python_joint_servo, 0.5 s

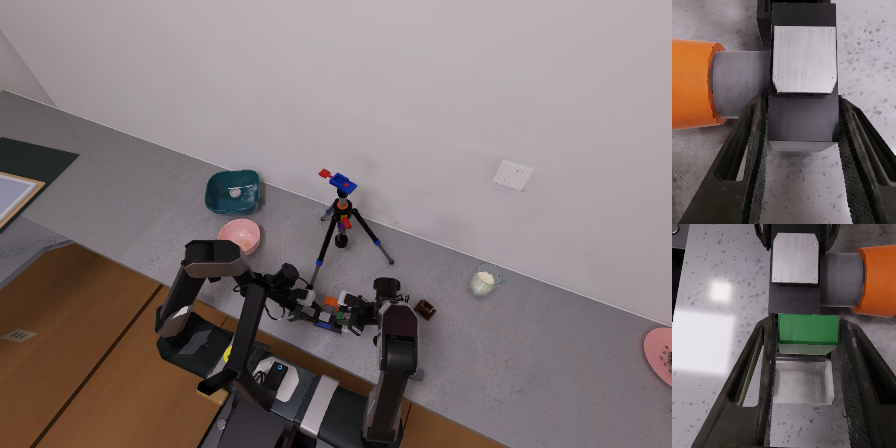R joints 19 101 -45 15 43 -70, 228 -127 101, -7 73 -68, 100 9 0, 27. L joints -51 119 -38 -43 -23 24, 214 -46 56, 8 -82 -57, -100 -9 0, 32. Camera -161 -277 1152, 54 24 -81, 41 -91 0
right.servo_j([0.326, 1.763, -0.792, 0.253, 0.746, -1.220])
right.gripper.move(0.027)
left.servo_j([-0.885, 2.069, -0.662, -0.752, -0.397, 0.415])
left.gripper.move(0.032)

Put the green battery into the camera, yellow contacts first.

right.servo_j([0.343, 1.784, -0.763, 0.195, 0.741, -1.210])
right.gripper.move(0.000)
left.gripper.move(0.000)
